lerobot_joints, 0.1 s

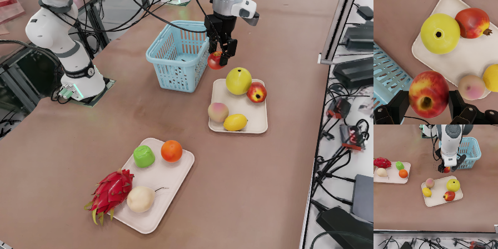R joints 16 23 -5 -95 2 109 -41, 605 121 203, -16 -2 -99, 76 -64 -11, 60. Camera 860 -604 732, -34 56 -75, 91 40 -11
{"j1.pos": 15.6, "j2.pos": 23.4, "j3.pos": -5.2, "j4.pos": -95.3, "j5.pos": 2.3, "j6.pos": 108.7, "j7.pos": -40.6, "grip.pos": 90}

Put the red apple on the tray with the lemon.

{"j1.pos": 14.5, "j2.pos": 28.1, "j3.pos": -5.0, "j4.pos": -90.6, "j5.pos": 1.8, "j6.pos": 108.6, "j7.pos": -45.3, "grip.pos": 30}
